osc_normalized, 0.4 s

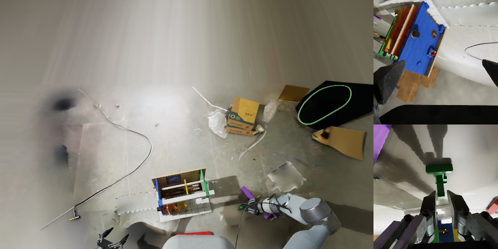R 369 -271 36, 10 68 -73, -98 18 4, 17. L 217 358 211, 72 -48 -50, 34 87 -36, 100. Camera 41 14 1564, 50 2 -87, 1 -100 -2

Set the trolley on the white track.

[-0.002, 0.001, -0.008, 0.000, -0.002, 0.006, 0.66, 0.000, 0.000, 0.000, 0.000, 0.000, 0.000, -1.00]
